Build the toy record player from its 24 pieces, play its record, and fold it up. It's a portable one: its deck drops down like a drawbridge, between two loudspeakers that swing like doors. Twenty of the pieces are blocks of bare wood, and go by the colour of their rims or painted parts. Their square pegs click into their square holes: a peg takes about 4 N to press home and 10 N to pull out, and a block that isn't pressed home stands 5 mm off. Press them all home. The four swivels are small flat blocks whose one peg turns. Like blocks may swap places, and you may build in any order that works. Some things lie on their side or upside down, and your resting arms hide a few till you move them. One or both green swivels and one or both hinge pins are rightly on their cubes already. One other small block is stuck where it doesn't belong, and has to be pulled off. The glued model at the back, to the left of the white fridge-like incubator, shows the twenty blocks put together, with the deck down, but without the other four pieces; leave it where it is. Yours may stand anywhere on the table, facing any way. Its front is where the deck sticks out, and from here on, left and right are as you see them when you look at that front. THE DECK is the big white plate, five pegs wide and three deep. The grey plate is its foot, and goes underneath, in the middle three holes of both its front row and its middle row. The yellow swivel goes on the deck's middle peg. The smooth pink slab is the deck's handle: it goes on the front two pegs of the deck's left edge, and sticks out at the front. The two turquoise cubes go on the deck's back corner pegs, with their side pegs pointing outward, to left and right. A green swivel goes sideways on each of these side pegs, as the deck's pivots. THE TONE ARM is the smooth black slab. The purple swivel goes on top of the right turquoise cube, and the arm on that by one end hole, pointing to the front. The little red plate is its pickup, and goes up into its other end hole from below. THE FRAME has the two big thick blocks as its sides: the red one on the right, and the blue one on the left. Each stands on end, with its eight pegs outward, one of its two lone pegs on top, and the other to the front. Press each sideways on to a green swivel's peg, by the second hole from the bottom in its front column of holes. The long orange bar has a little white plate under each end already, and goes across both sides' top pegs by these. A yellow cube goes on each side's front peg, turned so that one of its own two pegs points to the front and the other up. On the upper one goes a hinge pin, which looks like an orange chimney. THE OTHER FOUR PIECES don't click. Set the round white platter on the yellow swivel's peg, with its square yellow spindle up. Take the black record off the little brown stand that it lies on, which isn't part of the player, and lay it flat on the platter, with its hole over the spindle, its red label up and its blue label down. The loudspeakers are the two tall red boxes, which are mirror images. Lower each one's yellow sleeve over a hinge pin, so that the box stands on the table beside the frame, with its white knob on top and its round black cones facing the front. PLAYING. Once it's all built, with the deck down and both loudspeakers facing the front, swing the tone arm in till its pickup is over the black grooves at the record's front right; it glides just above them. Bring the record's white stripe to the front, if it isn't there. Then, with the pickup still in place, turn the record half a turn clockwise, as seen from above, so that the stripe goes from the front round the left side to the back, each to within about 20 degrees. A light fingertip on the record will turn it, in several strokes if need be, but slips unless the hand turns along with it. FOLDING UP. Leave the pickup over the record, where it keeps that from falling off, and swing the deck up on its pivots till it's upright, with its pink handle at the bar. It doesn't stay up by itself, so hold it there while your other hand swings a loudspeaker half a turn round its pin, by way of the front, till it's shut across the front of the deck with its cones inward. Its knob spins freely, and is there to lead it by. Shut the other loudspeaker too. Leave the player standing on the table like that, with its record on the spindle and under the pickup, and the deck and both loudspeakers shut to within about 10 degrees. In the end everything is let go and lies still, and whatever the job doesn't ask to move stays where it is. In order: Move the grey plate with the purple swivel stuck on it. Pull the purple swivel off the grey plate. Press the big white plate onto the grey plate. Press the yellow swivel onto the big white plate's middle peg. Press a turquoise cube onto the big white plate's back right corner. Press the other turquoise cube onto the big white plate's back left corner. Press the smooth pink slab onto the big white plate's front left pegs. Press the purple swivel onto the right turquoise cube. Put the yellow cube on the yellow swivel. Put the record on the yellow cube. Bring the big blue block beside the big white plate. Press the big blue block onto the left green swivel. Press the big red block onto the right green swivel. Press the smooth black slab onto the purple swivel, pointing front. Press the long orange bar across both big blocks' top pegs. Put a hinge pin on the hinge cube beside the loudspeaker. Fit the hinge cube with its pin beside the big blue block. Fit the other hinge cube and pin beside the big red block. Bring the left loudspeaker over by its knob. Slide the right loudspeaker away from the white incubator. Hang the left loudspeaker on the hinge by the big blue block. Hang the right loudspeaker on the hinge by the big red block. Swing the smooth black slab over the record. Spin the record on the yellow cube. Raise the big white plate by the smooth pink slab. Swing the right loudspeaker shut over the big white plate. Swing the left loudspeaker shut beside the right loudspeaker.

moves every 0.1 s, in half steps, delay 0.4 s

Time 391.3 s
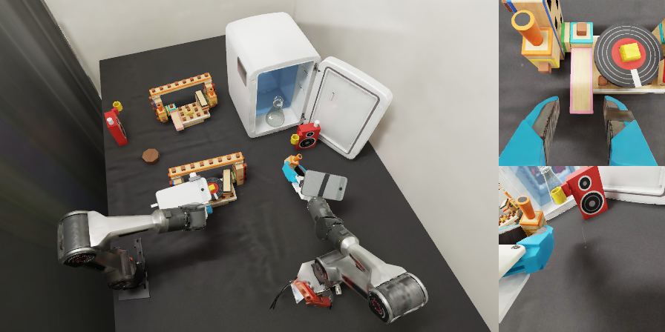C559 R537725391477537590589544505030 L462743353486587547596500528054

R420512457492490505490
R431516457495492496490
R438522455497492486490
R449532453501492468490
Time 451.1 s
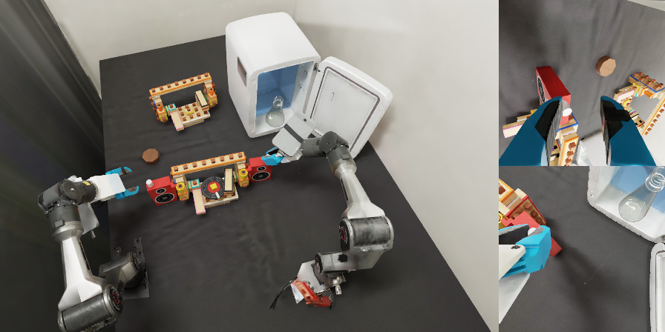C559 R520720396448575542562500578017 L411710366508583555460452578045

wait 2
R498498499502500501527
R500498500502500501527
R500500500500500500521
R503500499500500500505
hold
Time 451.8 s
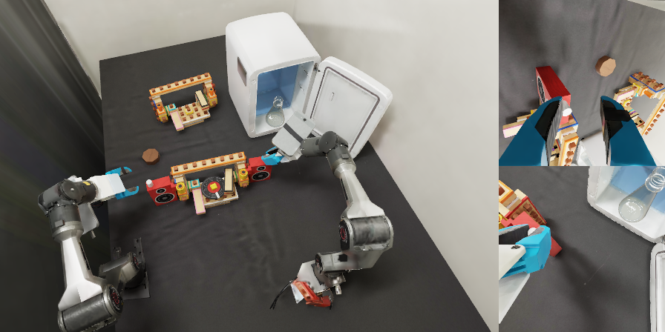C559 R520720396448574542562500578022 L411710366508583555460452578045

hold
hold
hold
hold
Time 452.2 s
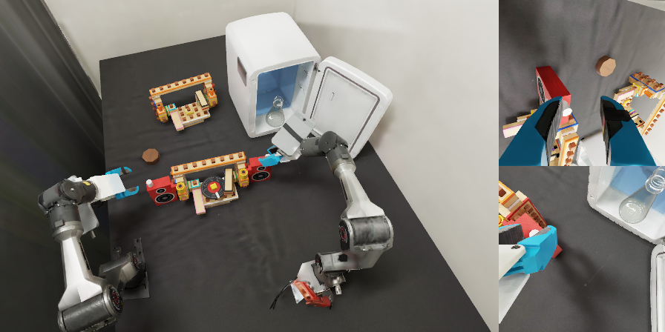C559 R519720396447574542562500578043 L411710366508583555460452578045

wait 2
R505488493
R511474489
R513460481
R517452478498500499500
R503468463490504503500
R490486447485506505500
R477502440480512514500
R469514439475516521500
R458526440464518527500
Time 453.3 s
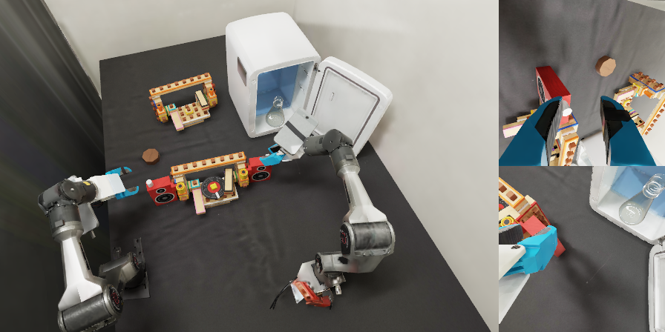C559 R520713392446574541562501579043 L411710366508583555460452578045

R449532442458520531500
R440536443453516529500
R437540440451512529500
R440540443453508523500
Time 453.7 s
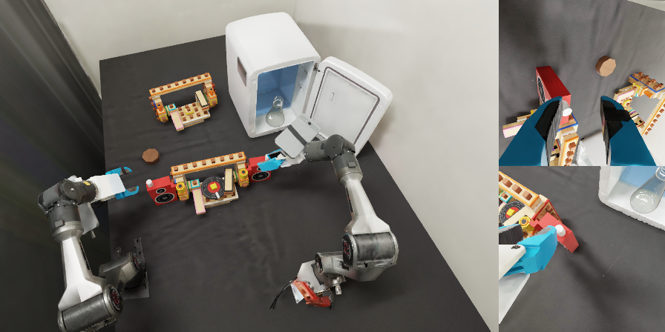C559 R516714383442573536568520570043 L411710366508583555460452578045

R443542447454504519500
R448538455463502514500
R453536459468502512500
R460534470478500509500
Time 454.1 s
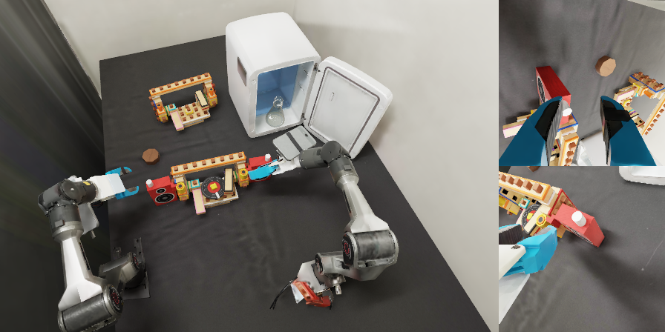C559 R508718376434571526569542559043 L411710366508583555460452578045

R464532482483500504500
R473530492490502503500
R479528499493502502500
R487522500494502500500
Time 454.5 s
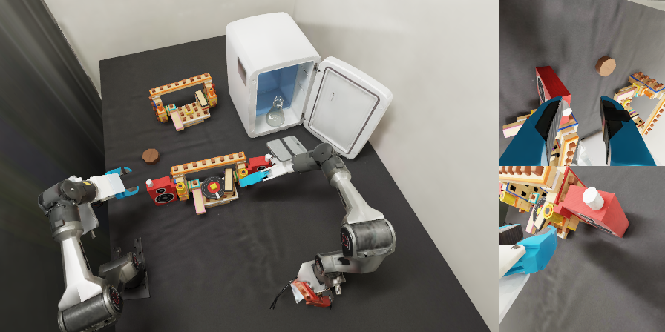C559 R499723370429569514565556551043 L411710366508583555460452578045

R492516499
R495512496
R497510497
R499510497
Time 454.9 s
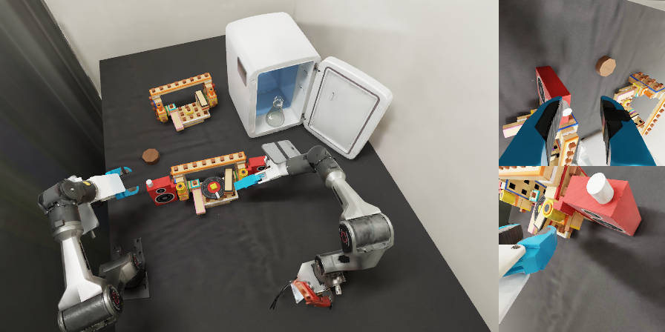C559 R497725370429569514565557549043 L411710366508583555460452578045

R498510499
R498508499
R500506500
hold
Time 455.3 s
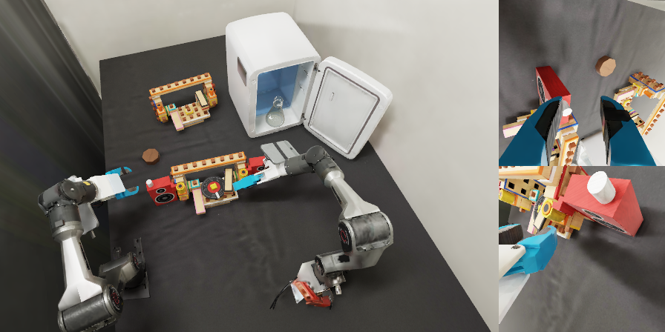C559 R496726370429569514565557549043 L411710366508583555460452578045

hold
hold
hold
R493508502500500500460
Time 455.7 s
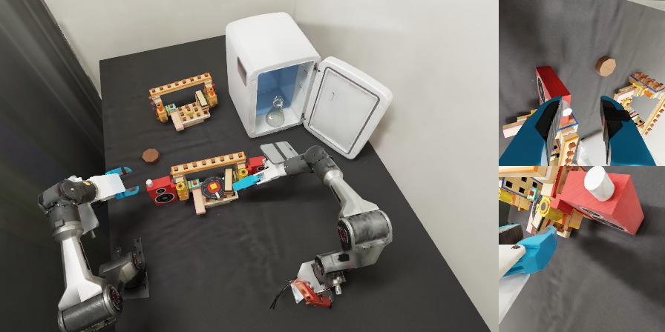C559 R496727369429569513566558548043 L411710366508583555460452578045

R484514503500500500460
R477520504500500500471
R475522504499500502490
R475516497
R475508493
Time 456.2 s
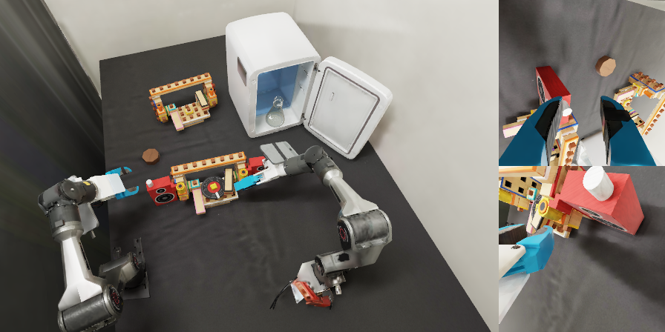C559 R495728370429570513566558548005 L411710366508583555460452578045

R474502490
R473500492
R482500496
R484500496
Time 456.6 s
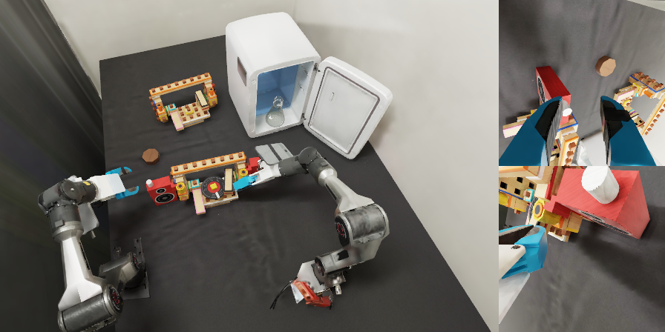C559 R491731370429569513566558548000 L411710366508583555460452578045

R484498498
R481498499
R480496501
R480496501
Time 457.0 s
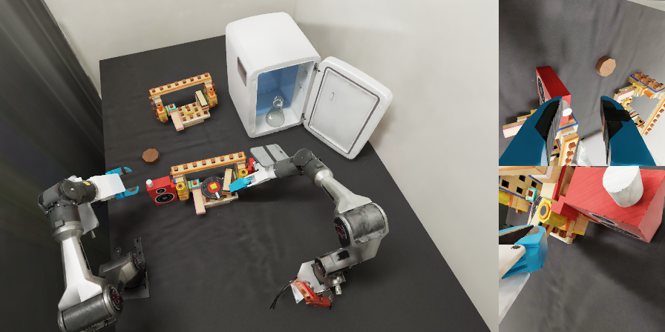C559 R488731369429570513566558548000 L411710366508583555460452578045

R482496502
R487496501
R492496504
R495494502
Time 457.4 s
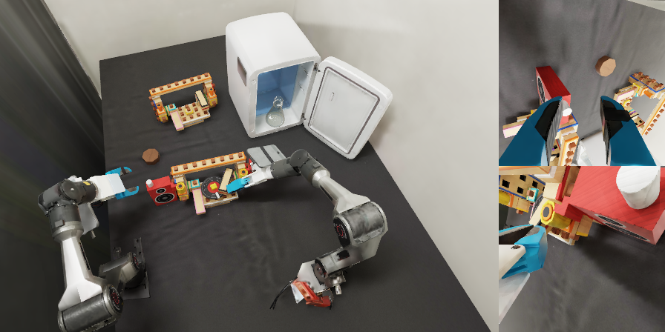C559 R486731369429570512566558548000 L411710366508583555460452578045

R497494503
R497494503
R497494503
R497496501
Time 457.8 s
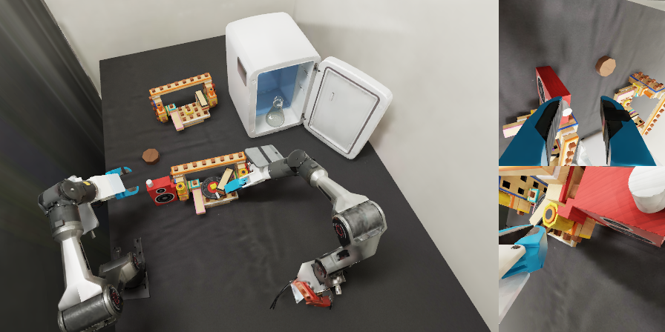C559 R485731369429570512566558548000 L411710366508583555460452578045

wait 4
R521478495503498499500
R545458489505494498500
R531462473528462489500
R510478463549434482500
R491492462569410477500
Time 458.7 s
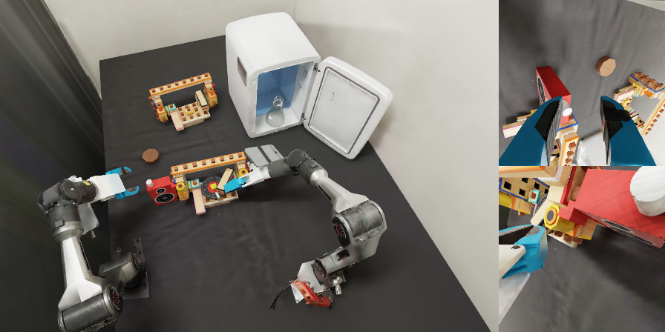C559 R484731369429569512565558548000 L411710366508583555460452578045

R484496464576400475500
R485498473577398476500
R489500479577398477500
R490506486573398476500
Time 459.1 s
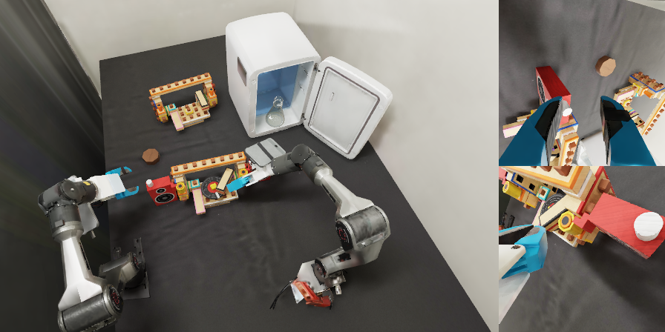C559 R486725365431572509553542574000 L411710366508583555460452578045

R493510489571400475500
R494516493563410474500
R497520497556418476500
R497520503546432479500
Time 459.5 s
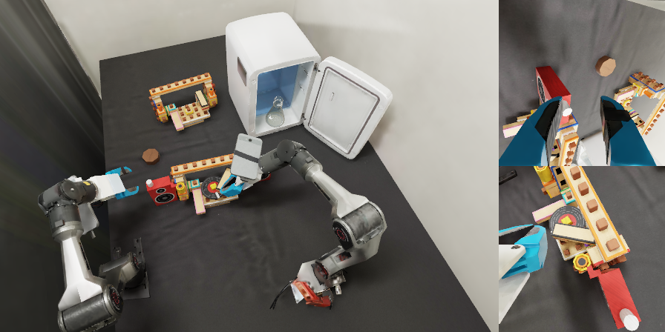C559 R482723361437577502498496600000 L411710366508583555460452578045

R499520504539440481500
R498520506534448483500
R497518507534450483500
R496518511533452485500
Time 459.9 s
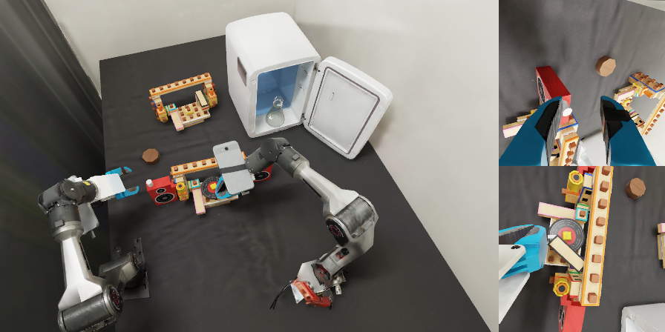C559 R480725360444583500459473587000 L411710366508583555460452578045

R493516512533454485500
R491516514531456486500
R489516517530460488500
R489520517525466490500
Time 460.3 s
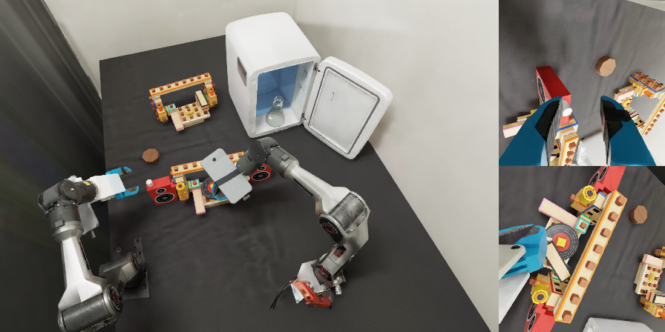C559 R478728360450587500436463567000 L411710366508583555460452578045

R489524519522474491500
R490522520517484496500
R492520521511490498500
R498514516509494499500
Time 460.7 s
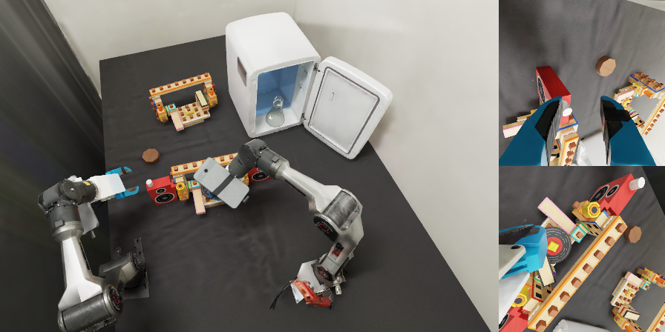C559 R476731361455589501421460547000 L411710366508583555460452578045

R504512512507496498500
R505508508505496498500
R505506508505496498500
R506506507505496498500
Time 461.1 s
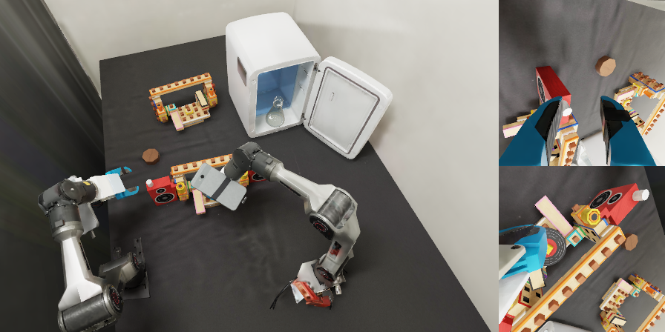C559 R473733363456590503419458540000 L411710366508583555460452578045

R506506507505496498500
R506506507503496497500
R504502506
R503500503
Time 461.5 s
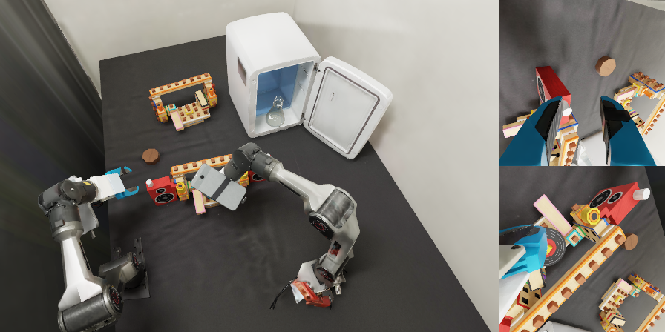C559 R473734363456590504419458540000 L411710366508583555460452578045

hold
hold
hold
R495512502
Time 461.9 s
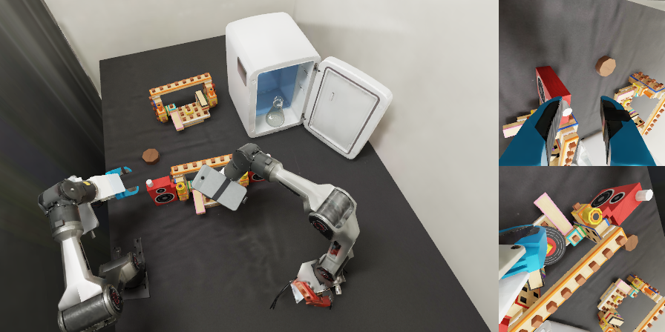C559 R474735364457590504417458538000 L411710366508583555460452578045

R487524506
R486530508
R484526509
R496524500501500498500
R505526491498500495500
R508520490
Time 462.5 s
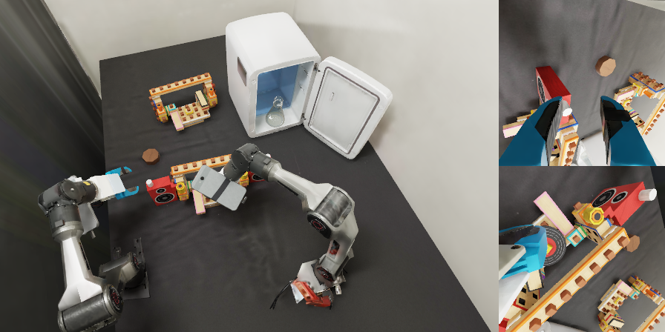C559 R473738364458590504417459538000 L411710366508583555460452578045

R507514494
R499512497494522500500
R491512501489546502500
R485510505483564504500
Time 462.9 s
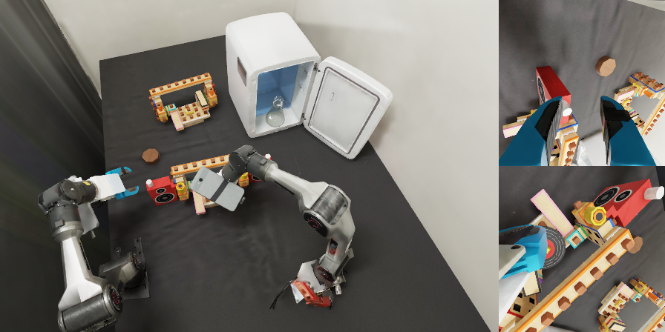C559 R473740365458591504416460537000 L411710366508583555460452578045

R485510507483570506500
R485510511483572506500
R484510513484572509500
R486510514484572509500
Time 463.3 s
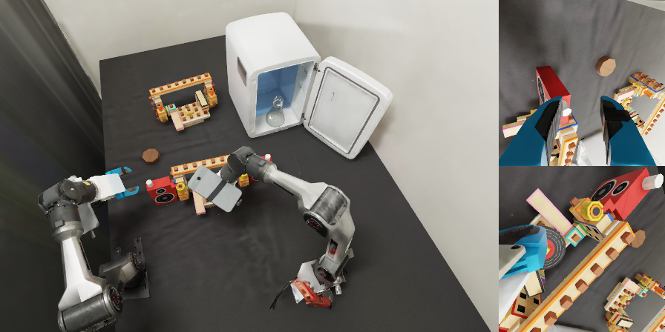C559 R471740365458590509427461556000 L411710366508583555460452578045

R489510517484572509500
R491512518484572509500
R494512521485572511500
R496512522485572511500
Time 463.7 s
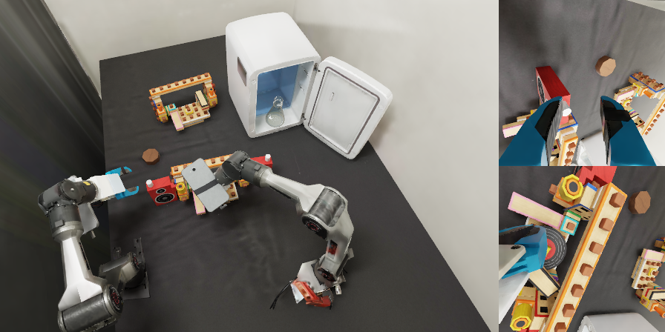C559 R468739367459589517452463579000 L411710366508583555460452578045

R500512523487572512500
R502514522487572512500
R506514524487572512500
R508514524487570512500
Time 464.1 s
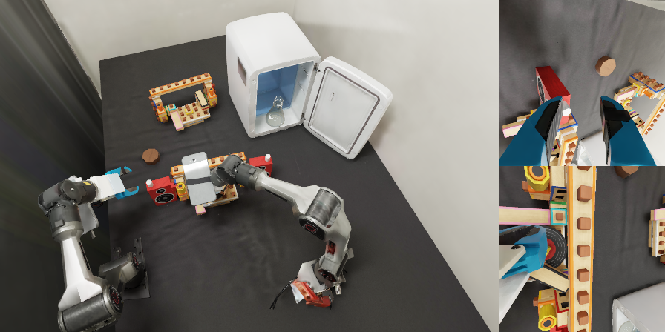C559 R465739370462588526488467594000 L411710366508583555460452578045

R511514523488570515500
R514514520488572515500
R516514519488572515500
R519514518488572515500
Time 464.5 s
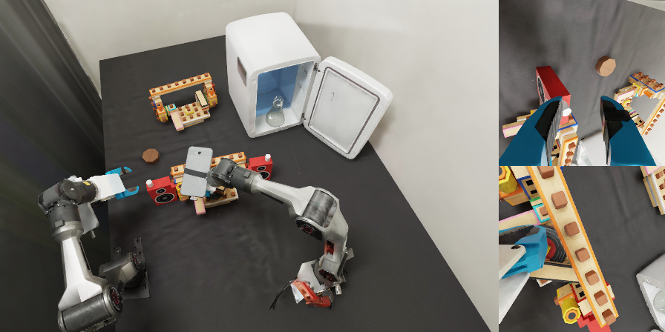C559 R464739374466587536527473592000 L411710366508583555460452578045

R522514517490572515500
R520514510493550508500
R516514504495528502500
R507500503500510500500
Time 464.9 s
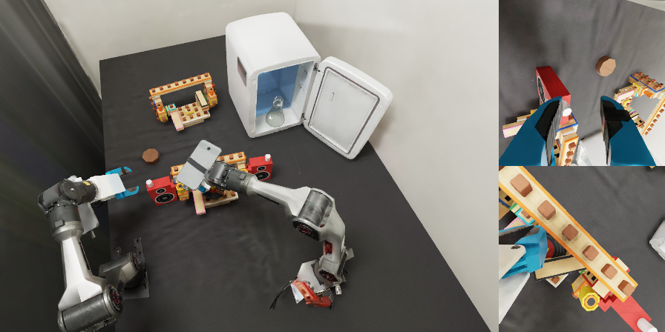C559 R465738379474586544566482573000 L411710366508583555460452578045

R500484506501504503500
R500478504
R499474502
R501482498
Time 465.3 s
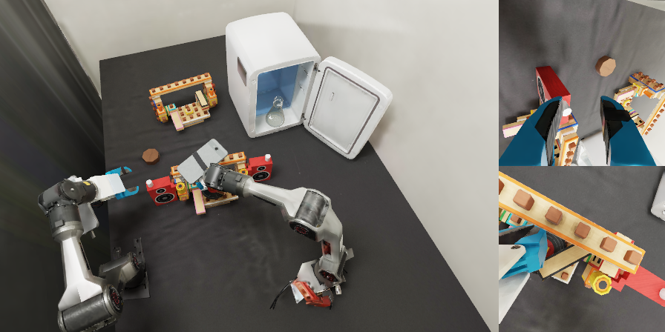C559 R466738380478585547577486562000 L411710366508583555460452578045

R501488496
R501494496
R501494496
R501494496
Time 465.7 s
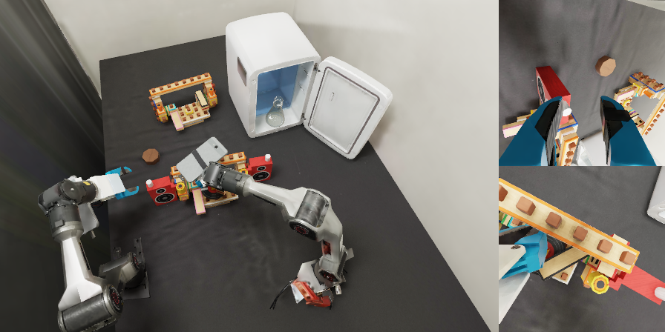C559 R465735381478585548577485562000 L411710366508583555460452578045

R501496496
R501496496
R500496496
R501496498
R501496498
hold
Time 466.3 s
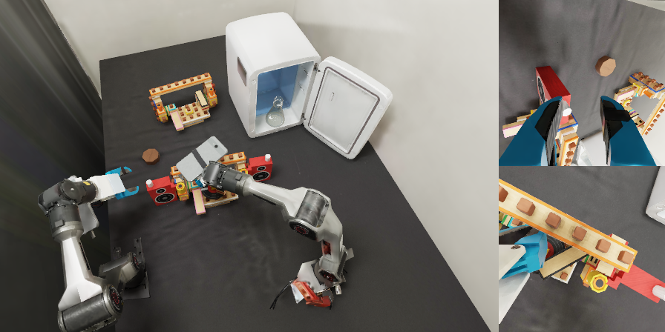C559 R465735381478585548578486561000 L411710366508583555460452578045

hold
hold
hold
hold
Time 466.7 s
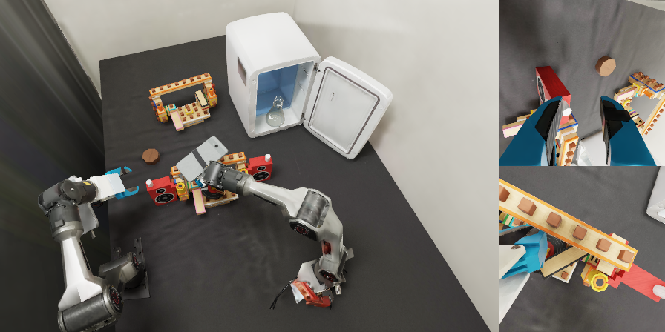C559 R465735381478585548578486561000 L411710366508583555460452578045

R510474485
R518446468
R518446458501470492500
R510458455504442484500
R499478461508414479500
R499498468511402476500
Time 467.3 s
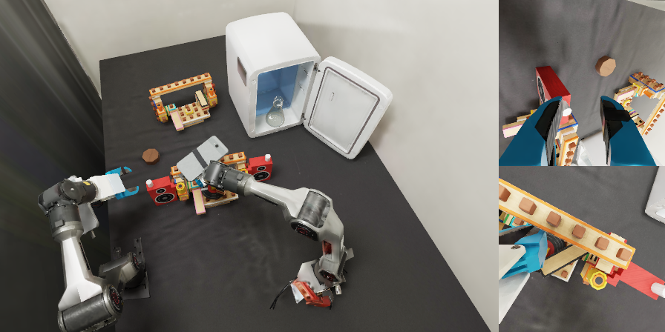C559 R467732379478585548578486561000 L411710366508583555460452578045

R497504480515400478500
R491502484518402481500
R490502488519410484500
R491502490520416486500
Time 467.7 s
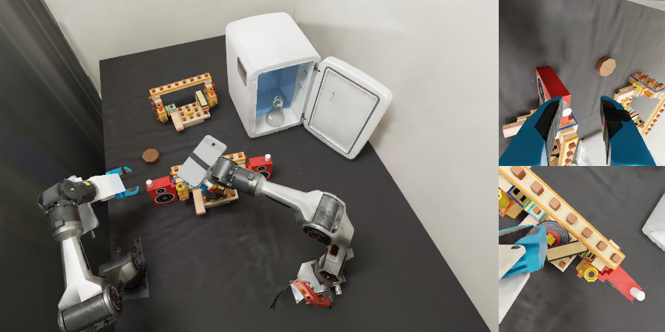C559 R469726370468587537541478588000 L411710366508583555460452578045

R496506492520422486500
R498510493520426486500
R503512491520428486500
R509514488520430486500
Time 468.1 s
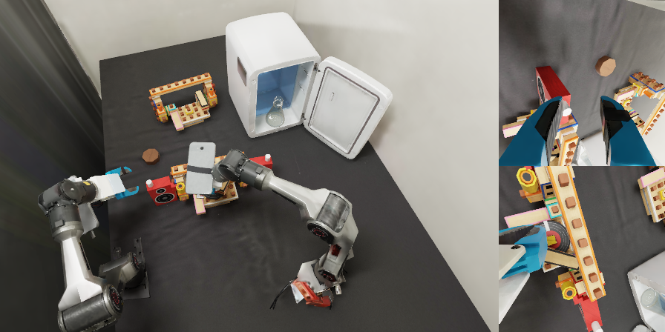C559 R468727368461588527497469595000 L411710366508583555460452578045

R513516488518432485500
R515514489518436487500
R514514490515444489500
R512516492514450492500
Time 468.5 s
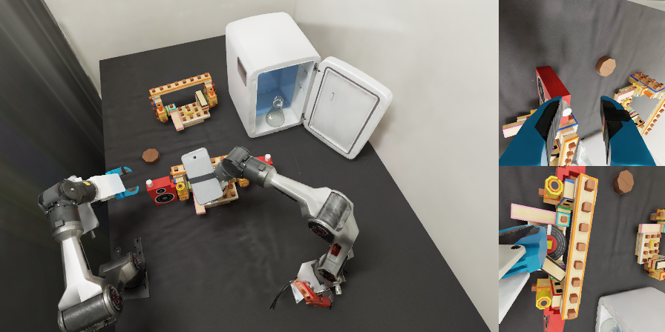C559 R469729366458589519457462582000 L411710366508583555460452578045

R503524499510466495500
R496530505505480498500
R492522510504492501500
R491514512
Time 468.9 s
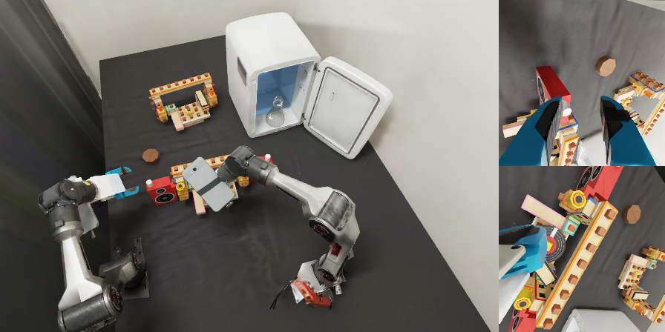C559 R471731363458590512429460558000 L411710366508583555460452578045

R493512512
R496510511
R497508509
R497508509
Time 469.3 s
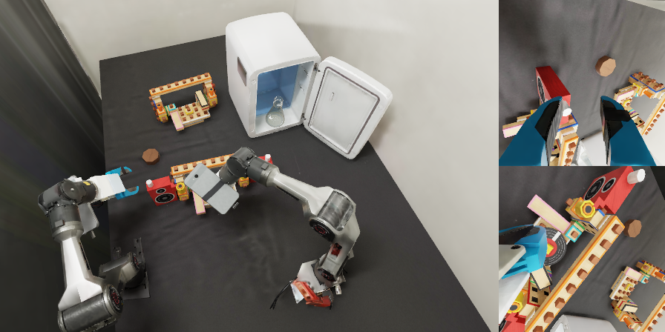C559 R471733363458590511426459553000 L411710366508583555460452578045

R497508507
R498508506
R499506502
hold
